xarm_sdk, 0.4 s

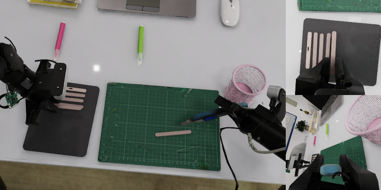R 329 -198 112, 67 60 -43, 2 -59 -80, 29. L 335 214 39, 0 -33 -94, -100 4 -1, 8. Camera -2 6 853, 42 -1 -91, 5 -100 4
right.set_servo_cartesian([328.7, -197.8, 112.0, -118.2, -24.2, -35.7])
right.set_gripper_position(271)
left.set_servo_cartesian([335.3, 214.0, 39.0, -179.4, -19.4, -92.4])
left.set_gripper_position(72)

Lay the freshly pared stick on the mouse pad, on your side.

right.set_servo_cartesian([329.6, -197.9, 112.3, -118.1, -24.3, -35.7])
right.set_gripper_position(0)
left.set_servo_cartesian([331.7, 215.9, 32.7, -181.4, -19.6, -91.6])
left.set_gripper_position(0)
